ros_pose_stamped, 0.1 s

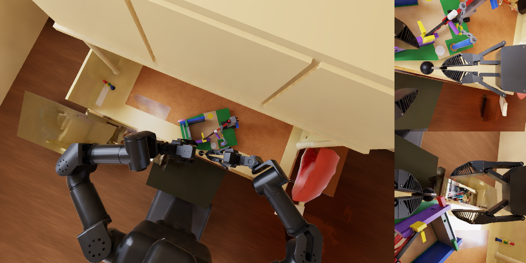R 434 -13 163, -18 77 -61, 98 21 -2, 5. L 416 59 181, 15 -58 -80, -97 -23 -1, 62. Camera 413 46 1126, 11 4 -99, 38 -93 0
right_pose: {position: {x: 0.4341, y: -0.0133, z: 0.1632}, orientation: {x: -0.565, y: -0.697, z: -0.271, w: 0.348}}
right_gripper: {position: 0.0050}
left_pose: {position: {x: 0.4161, y: 0.0591, z: 0.1812}, orientation: {x: 0.742, y: -0.593, z: 0.249, w: 0.189}}
left_gripper: {position: 0.0620}

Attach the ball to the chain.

right_pose: {position: {x: 0.4378, y: -0.0157, z: 0.1795}, orientation: {x: -0.562, y: -0.706, z: -0.271, w: 0.335}}
right_gripper: {position: 0.0000}
left_pose: {position: {x: 0.4166, y: 0.0580, z: 0.1806}, orientation: {x: 0.734, y: -0.607, z: 0.248, w: 0.174}}
left_gripper: {position: 0.0703}
